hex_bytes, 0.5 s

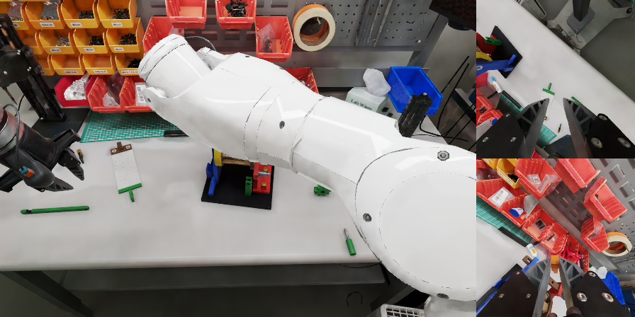R -42 377 566, 9 56 83, 74 -59 32, 11. L -333 454 351, 17 96 21, -74 26 -61, 22. Camera 672, 0 74 67, 100 0 0

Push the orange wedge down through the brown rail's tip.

7FD7248E27E1812C89FFF800800800800800800B96
